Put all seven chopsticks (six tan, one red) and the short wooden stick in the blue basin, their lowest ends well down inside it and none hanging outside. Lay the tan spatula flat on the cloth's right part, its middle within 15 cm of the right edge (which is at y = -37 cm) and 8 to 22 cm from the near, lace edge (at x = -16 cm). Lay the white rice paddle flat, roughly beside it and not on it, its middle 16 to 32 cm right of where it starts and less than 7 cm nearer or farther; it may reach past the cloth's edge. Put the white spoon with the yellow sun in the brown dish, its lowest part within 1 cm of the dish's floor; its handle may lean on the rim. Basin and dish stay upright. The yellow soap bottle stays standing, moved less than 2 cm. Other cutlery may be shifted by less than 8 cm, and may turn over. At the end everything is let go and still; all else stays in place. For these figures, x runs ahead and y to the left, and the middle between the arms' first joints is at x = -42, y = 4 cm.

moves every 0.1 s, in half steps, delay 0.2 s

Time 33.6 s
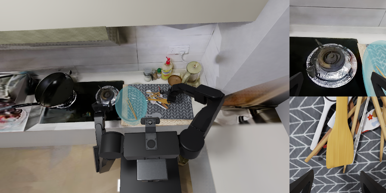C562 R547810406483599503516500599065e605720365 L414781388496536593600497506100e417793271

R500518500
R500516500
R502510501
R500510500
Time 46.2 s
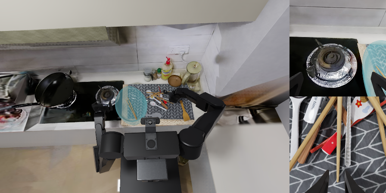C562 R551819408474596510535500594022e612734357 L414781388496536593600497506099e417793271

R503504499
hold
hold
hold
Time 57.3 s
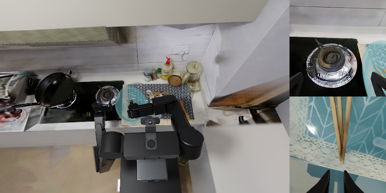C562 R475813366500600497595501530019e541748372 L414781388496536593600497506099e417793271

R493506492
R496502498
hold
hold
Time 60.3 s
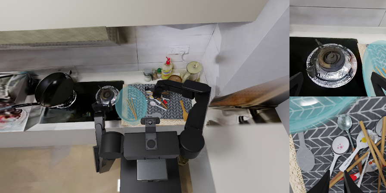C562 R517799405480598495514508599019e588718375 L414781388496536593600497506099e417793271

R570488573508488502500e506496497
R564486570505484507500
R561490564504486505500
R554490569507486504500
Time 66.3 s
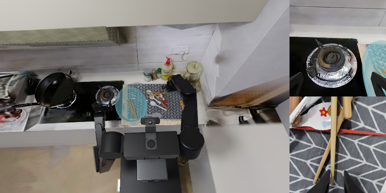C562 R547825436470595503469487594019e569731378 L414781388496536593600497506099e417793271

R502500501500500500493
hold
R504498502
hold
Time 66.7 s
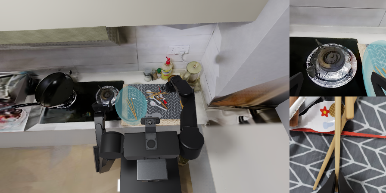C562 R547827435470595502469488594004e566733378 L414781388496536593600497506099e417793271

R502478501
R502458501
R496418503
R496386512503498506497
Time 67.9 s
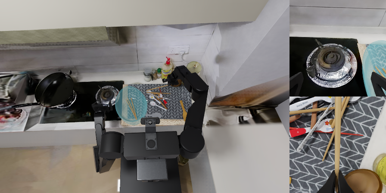C562 R547798435471596502469488595004e584715376 L414781388496536593600497506099e417793271

R500488500
R500488500
R499488502
R500488504
R498490504
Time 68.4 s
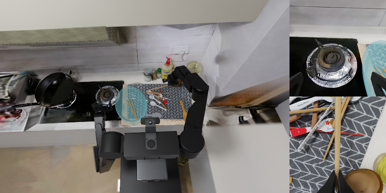C562 R547798435471596502469489595004e584715376 L414781388496536593600497506099e417793271

R499496502
hold
hold
hold
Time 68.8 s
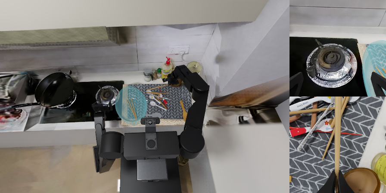C562 R547797436471596503469488594004e585715376 L414781388496536593600497506099e417793271

R483494482498510499497
R466488466497520496497
R450492449495520502497
R448510436492522498497
R453512439493516496497
R450504437493514496497
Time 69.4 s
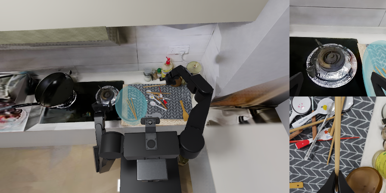C562 R541791431473596507487489599004e592717373 L414781388496536593600497506099e417793271

R447502438493520496497
R455512435493514496497
R451518431490514497497
R449518430491522495497
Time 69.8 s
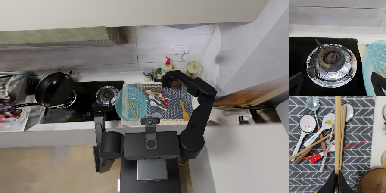C562 R531788423476597510504491600004e596719371 L414781388496536593600497506099e417793271

R451516435493516496497
R445516428492514498497
R444516434490522497497
R441516432491514500497
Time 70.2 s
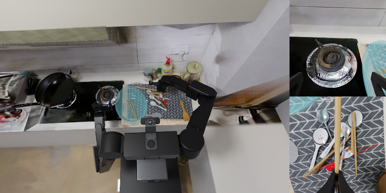C562 R523788414481598511522494597004e597721370 L414781388496536593600497506099e417793271

R430514431494512499497
R426510431492518498497
R427510432491512500497
R427510432493512501497
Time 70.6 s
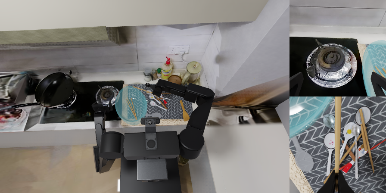C562 R516789405486598511541496591004e594725371 L414781388496536593600497506099e417793271

R434510433492520498497e440504523
R435510434494514499497e439494524
R435508434497510494497
R435498443497518496497
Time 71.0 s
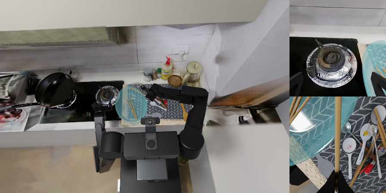C562 R506790395489599508556500583004e586728374 L414781388496536593600497506099e417793271

R437500444496514498497
R435506438495514497497e417490519
R438514433493520496497e409488517
R444508443497512494497
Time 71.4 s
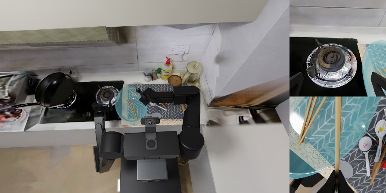C562 R496789386492599507570501572004e574728377 L414781388496536593600497506099e417793271

R438506447496514498497
R444520448496522495497
R444528443495516497497e415516498
R449552446495506497497e429530494
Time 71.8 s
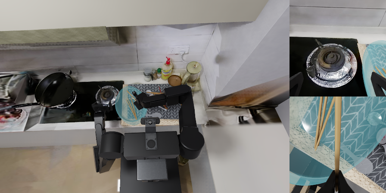C562 R487790378496600506581500559004e559728379 L414781388496536593600497506099e417793271

R465564468500504496497
R472572472497506496497
R478556473495502497497
R483544484
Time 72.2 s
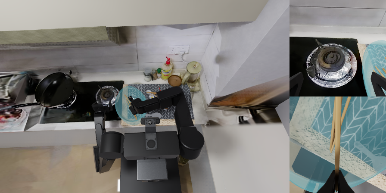C562 R479797369496600505584500554004e548732378 L414781388496536593600497506099e417793271

R488540496
R493548492
R494544490
R493534492
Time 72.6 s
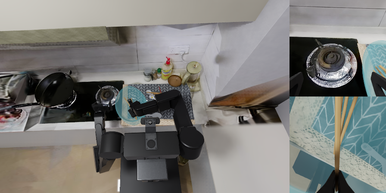C562 R477804368496600504584501554004e546738377 L414781388496536593600497506099e417793271

R492528494
R493528492
R494530490
R494530490
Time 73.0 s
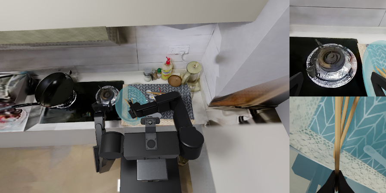C562 R477808367497600504585501553004e546742376 L414781388496536593600497506099e417793271

R493528492
R495522493499502497525
R495518493499500497525
R492514494499500497519
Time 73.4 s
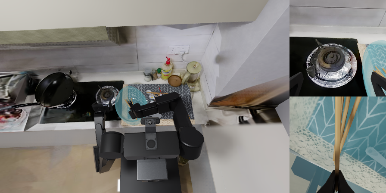C562 R477811367497600503585501553007e546744375 L414781388496536593600497506099e417793271

R493514492
R491512491
R491512491
R493510492
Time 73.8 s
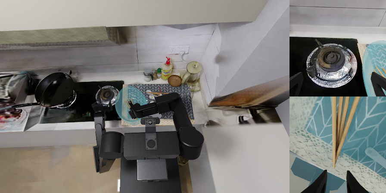C562 R477812367497600503585500553027e546744375 L414781388496536593600497506099e417793271

R499506497
hold
hold
hold
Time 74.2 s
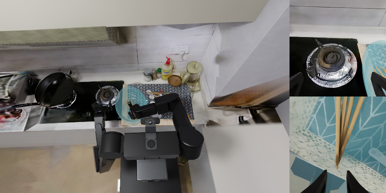C562 R476813366498600503585500553027e544744375 L414781388496536593600497506099e417793271

R498472499501492503500
R498442499501482503500
R512406520504472505500
R526386545508468506500
R548422564506474506500
R556458570504482505500
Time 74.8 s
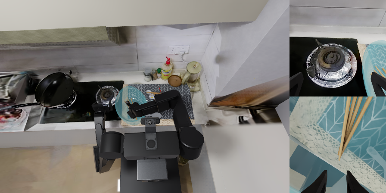C562 R476803367496600503576501565027e546737377 L414781388496536593600497506099e417793271

R558478565503486504500
R555484568503484504500
R556484582505486503500
R559488590506490501500e560456498
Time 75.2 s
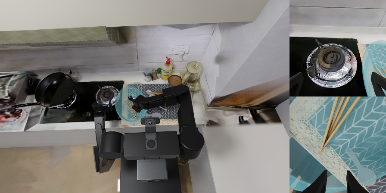C562 R484797376492600502562503578027e559727380 L414781388496536593600497506099e417793271

R543490564e537464499
R544490562505496498500
R543494559503484504500
R562494583504488502500
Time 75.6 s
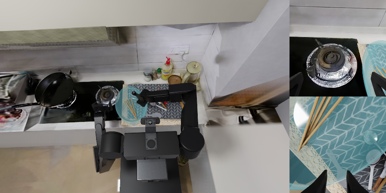C562 R491796387490599503553503585027e568722379 L414781388496536593600497506099e417793271

R556490573
R548488571507500499500
R543490564505486503500
R561492582506488501500
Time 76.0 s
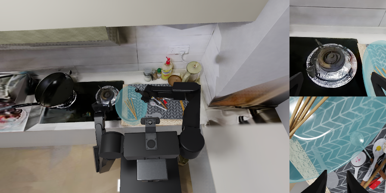C562 R497797396488599501543504590027e574720379 L414781388496536593600497506099e417793271

R556488573507500499500
R553486571507500499500
R547488566505486503500
R560490584506488501500e518494496
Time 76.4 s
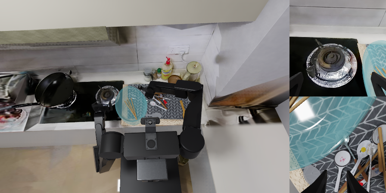C562 R504798405486599501533504594027e577718378 L414781388496536593600497506099e417793271

R552486568507498499500e518494496
R547486566505500503500
R549492562503488504500
R559494581505490503500
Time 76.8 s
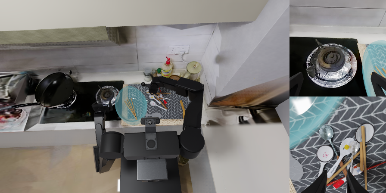C562 R510798415485599501521502598027e577718378 L414781388496536593600497506099e417793271

R543490564507498499500
R527508551505500498500
R518528543504490502500
R522538548502494501500
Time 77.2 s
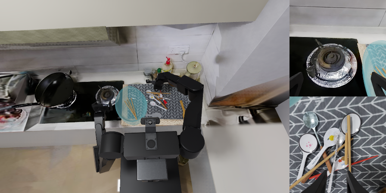C562 R519800425483599501513501599027e576718378 L414781388496536593600497506099e417793271

R524552527
R518554512499506497500
R506546501
R498536499e488530498
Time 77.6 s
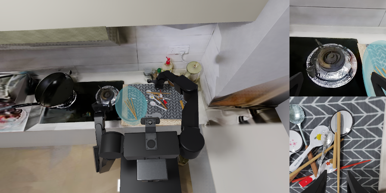C562 R522807431482598502508500600027e569721379 L414781388496536593600497506099e417793271

R497518501e495518497
R495512502
R497508505
R498512504
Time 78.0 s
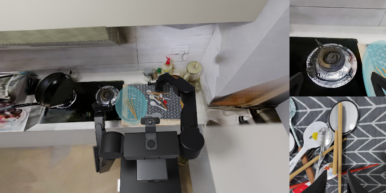C562 R523815431484599501509500600027e566727379 L414781388496536593600497506099e417793271

R496516498
R498510499
R500510500
R499510502
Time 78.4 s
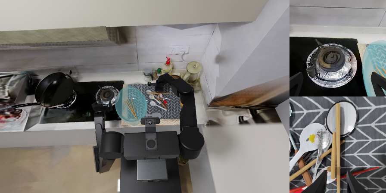C562 R522817431483599502509500600027e565728379 L414781388496536593600497506099e417793271

R501514498
R499510497
R499504497
hold
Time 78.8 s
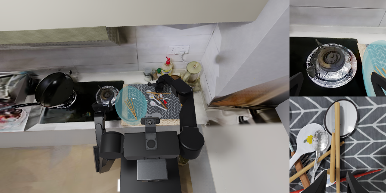C562 R522819431483598502509500600027e563729379 L414781388496536593600497506099e417793271

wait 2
R501508498
R499516497
R500516496
R500516496
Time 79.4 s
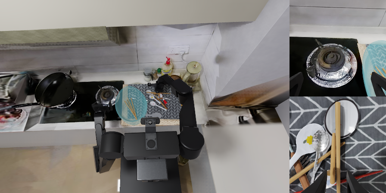C562 R522820431482598502509500600027e563730379 L414781388496536593600497506099e417793271

R501514498
R503512499
R501514498
R501516498
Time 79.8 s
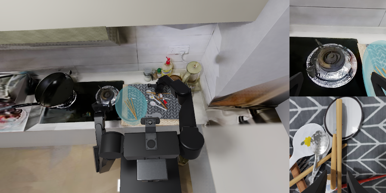C562 R522823431483598502509500600027e561731379 L414781388496536593600497506099e417793271

R500512500
R501506498
hold
hold
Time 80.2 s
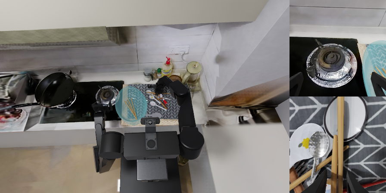C562 R522825431483598501509500600027e559733378 L414781388496536593600497506099e417793271

hold
R502506501
R502514501
R500512500500500500473
R499508497500500500473
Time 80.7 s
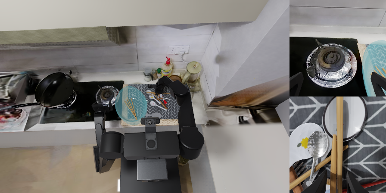C562 R522826431482598502509500600027e559733378 L414781388496536593600497506099e417793271

R501502498500500500487
R501500498500500500487
R499500497500500500487
R499480497
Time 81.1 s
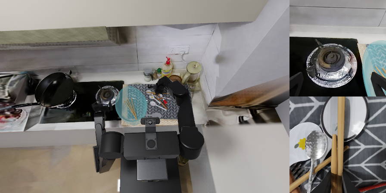C562 R522827431482598502509500600014e558734378 L414781388496536593600497506099e417793271

R499460497
R500422500
R502386513
R499364520506498506490
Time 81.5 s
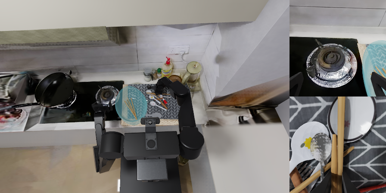C562 R522825428485599500509502600014e561732378 L414781388496536593600497506099e417793271

R492364514504496505490
R491396504503496504490
R494422503504496505490e537472495
R499456502e528490494
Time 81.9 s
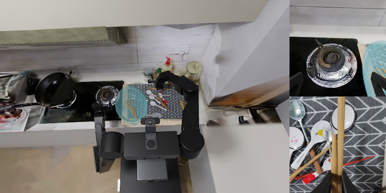C562 R523804430485599500509501600014e571722379 L414781388496536593600497506099e417793271

R500476504
R505490503
R504490502
R505490503
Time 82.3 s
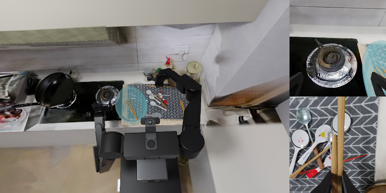C562 R521797431483598501509500600014e575719379 L414781388496536593600497506099e417793271

R505490503
R506494501
R505494503
R501494503
R499494502
R499494502
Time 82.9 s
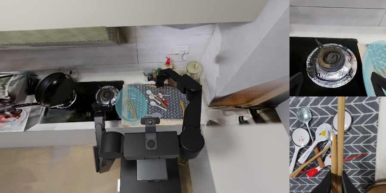C562 R522797430483598501509501600013e575719378 L414781388496536593600497506099e417793271

R499494502
R501496503
hold
hold
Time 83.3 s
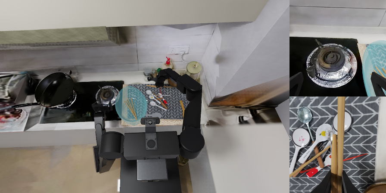C562 R522797430483598501508500600013e576719378 L414781388496536593600497506099e417793271

hold
R484500492500512500490
R467500480500522500490
R441502457496524503490
R427506445496528503490
R421516435495528504490
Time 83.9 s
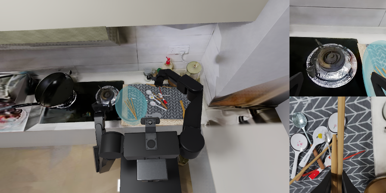C562 R520795431485599506523498597013e577719378 L414781388496536593600497506099e417793271

R420520428494528503490
R420518433492528502490
R412514435494526503490
R401512434495526504490
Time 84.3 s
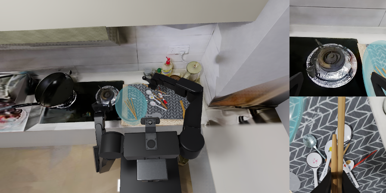C562 R510795424488599510549497587014e577722378 L414781388496536593600497506099e417793271

R402514430494526503490
R408514431494526503490
R410514434495528504490
R412512435495528504490
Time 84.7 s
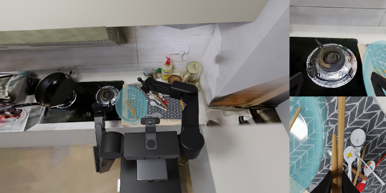C562 R497795416490599513571497571014e569726379 L414781388496536593600497506099e417793271

R410514434495528502490
R411522437495528502490
R413532438496530503490
R433556451495518502490
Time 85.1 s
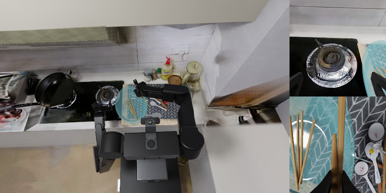C562 R484795408493599515587498549014e557731379 L414781388496536593600497506099e417793271

R451574465496508500490
R474576481496510498490
R485554485495506497490
R487544486
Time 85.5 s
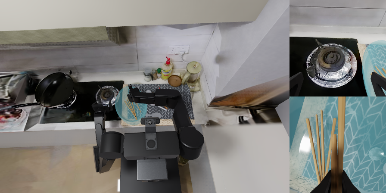C562 R472803400493599515592500540014e545738377 L414781388496536593600497506099e417793271

R489542492
R490550488
R492548485
R490538488
